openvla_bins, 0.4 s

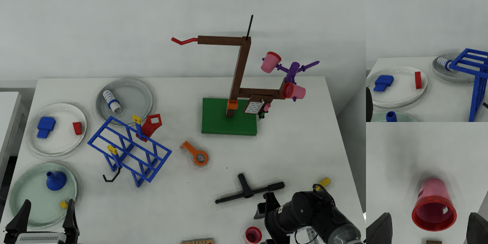R 196 267 810, -25 49 83, 13 87 -47, 56. L -293 185 716, -2 -82 57, 100 -1 2, 89. Camera 912, 0 -50 -87

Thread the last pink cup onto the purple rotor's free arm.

128 128 128 128 128 129 165 128 128 128 128 128 128 255
